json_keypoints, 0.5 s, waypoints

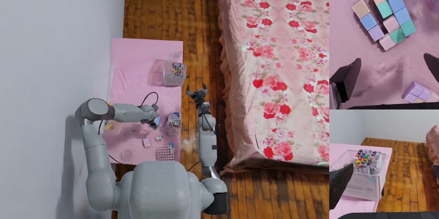R 665 -219 261, 96 13 -25, 14 -99 0, 100. L 431 80 57, 1 0 -100, -64 -77 -1, 80. Camera 56 -6 1448, 34 -1 -94, 1 -100 2
{"right": {"points": [550.2, -234.7, 290.9, 656.7, -158.9, 260.4, 673.5, -278.1, 260.7]}, "left": {"points": [429.9, 80.0, 177.1, 398.8, 41.7, 56.8, 462.4, 119.0, 57.4]}}

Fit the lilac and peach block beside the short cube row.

{"left": {"points": [312.2, 101.6, 167.0, 263.1, 88.4, 47.2, 360.3, 115.5, 46.9]}}
